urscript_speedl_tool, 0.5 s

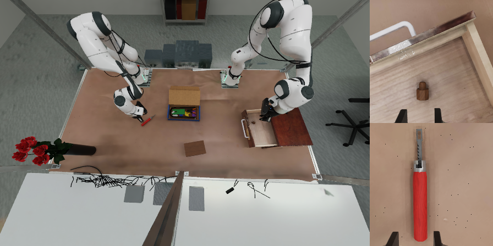R -422 950 348, 0 100 0, 67 0 -74, 39. L 609 829 313, -4 100 0, 33 1 94, 30. Camera 1063, -1 95 31, 100 1 0

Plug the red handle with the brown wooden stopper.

speedl(in_tool([0.000, 0.000, 0.000, 0.00, 0.00, 0.00]), a=5) # right
rq_move(145) # right
speedl(in_tool([-0.028, 0.003, 0.012, 0.01, 0.01, 0.01]), a=5) # left
rq_move(167) # left
